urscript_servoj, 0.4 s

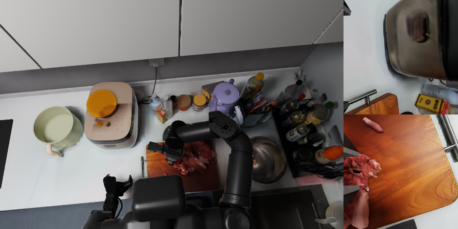R joints 88 -162 -59 -102 -114 56 -26, 314 -59 91, 0 0 -100, 93 -36 0, 43. L joints 58 9 3 -142 4 27 -3, 256 229 110, 81 -12 -57, -15 -99 -1, 107. Camera 65 -45 1342, 38 -3 -93, -10 -99 -1
servoj([1.5414, -2.8193, -1.0267, -1.7879, -1.9909, 0.9698, -0.4589]) # right
rq_move(153) # right
servoj([1.0100, 0.1630, 0.0506, -2.4831, 0.0716, 0.4773, -0.0521]) # left
rq_move(0) # left

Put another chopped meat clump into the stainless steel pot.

servoj([1.5772, -2.8682, -1.0259, -1.7284, -1.9782, 0.9599, -0.4486]) # right
